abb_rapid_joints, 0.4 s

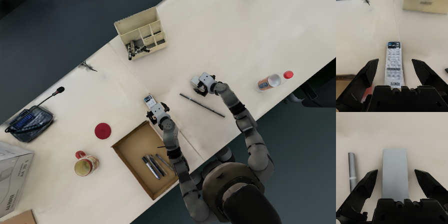R joints -46 -34 4 31 15 55 25, 399 -231 15, 62 15 -77, 24 -97 0, 81. L joints -61 -1 -3 27 -26 61 33, 439 37 63, 74 -1 -67, -5 -100 -4, 74. Camera 345 27 901, 4 -3 -100, -62 -79 0
T_ROB_R: MoveAbsJ [-46.4,-34.1,4.2,30.5,14.8,54.6,25.3], vmax, fine, tool0;
T_ROB_R: g_MoveTo 81.4;
T_ROB_L: MoveAbsJ [-61.0,-1.2,-2.8,26.9,-26.1,61.1,32.6], vmax, fine, tool0;
T_ROB_L: g_MoveTo 74.0;

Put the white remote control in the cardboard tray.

T_ROB_R: g_MoveTo 82.1;
T_ROB_L: MoveAbsJ [-66.9,-0.7,-3.9,54.8,-22.3,41.8,22.8], vmax, fine, tool0;
T_ROB_L: g_MoveTo 74.7;
